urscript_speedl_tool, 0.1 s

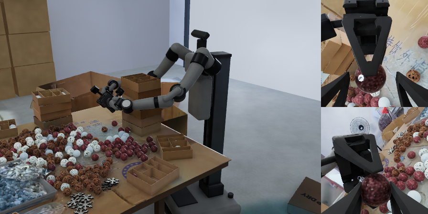R -337 625 1775, 18 0 -98, -71 69 -13, 35. L -330 624 1763, -46 38 80, 70 72 6, 62. Camera 833, 0 34 94, 100 0 0

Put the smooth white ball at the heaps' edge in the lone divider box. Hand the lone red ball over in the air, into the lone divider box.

speedl(in_tool([-0.002, 0.000, 0.003, 0.00, 0.00, 0.00]), a=5) # right
rq_move(180) # right
speedl(in_tool([-0.003, -0.010, -0.009, 0.00, 0.00, 0.00]), a=5) # left
rq_move(182) # left
